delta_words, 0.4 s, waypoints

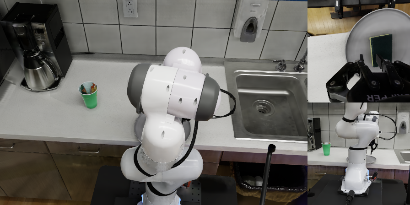R 100 1044 850, -9 100 1, -98 -9 16, 39. Camera 1121, 0 73 68, 100 0 0

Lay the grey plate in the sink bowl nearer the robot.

R right 60 up 8 near 19 tipaway 1 cw 8 tipleft 5 close 9
